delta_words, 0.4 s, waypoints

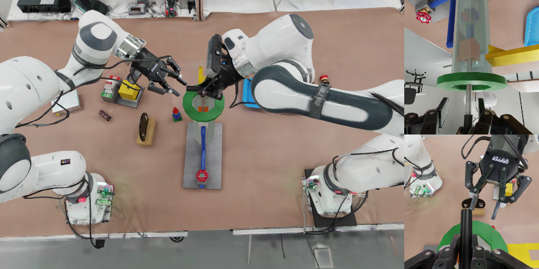R -10 679 423, -61 79 4, 6 -1 100, 17. L -86 729 460, 78 47 -41, 47 0 88, 41. Camera 1120, -2 93 37, 100 2 0

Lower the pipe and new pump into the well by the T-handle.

R right 2 down 13 near 1 tipnear 1 close 17 L right 0 close 1
